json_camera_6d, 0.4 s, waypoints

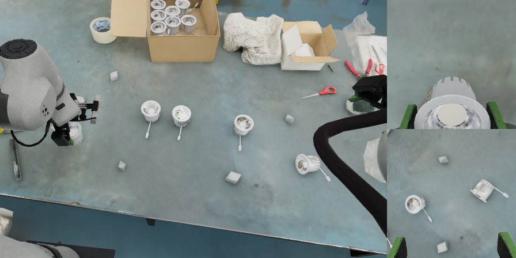R 360 -30 570, 0 2 100, 70 71 -2, 86. L -367 10 839, -8 49 87, 6 87 -48, 66. Camera 848, 7 -49 -87
{"right": {"position": [0.360, -0.030, 0.570], "rotation": [0.710, -0.704, 0.014, 0.704, 0.710, -0.019], "gripper": 0.086}, "left": {"position": [-0.367, 0.010, 0.839], "rotation": [0.995, -0.017, 0.095, 0.061, 0.873, -0.484], "gripper": 0.066}}

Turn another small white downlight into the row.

{"right": {"position": [0.360, -0.030, 0.570], "rotation": [0.710, -0.704, 0.015, 0.704, 0.710, -0.018], "gripper": 0.086}, "left": {"position": [-0.339, -0.016, 0.853], "rotation": [0.886, -0.371, 0.279, 0.459, 0.790, -0.407], "gripper": 0.026}}
